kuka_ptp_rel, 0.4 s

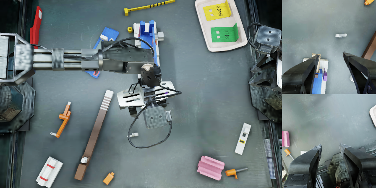R joints -2 -55 44 1 74 23, -2 -295 221, 0 43 -90, 91 -37 -18, 30. L joints 1 26 -14 -24 80 82, -70 -4 129, -41 1 -91, -20 97 11, 42. Camera -199 8 874, 24 0 -97, -4 -100 -1

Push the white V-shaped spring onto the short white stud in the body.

R: GRIP(30.1)
L: PTP_REL {A1 -0.87, A2 2.29, A3 3.79, A4 -0.98, A5 -1.59, A6 3.95}
L: GRIP(41.9)
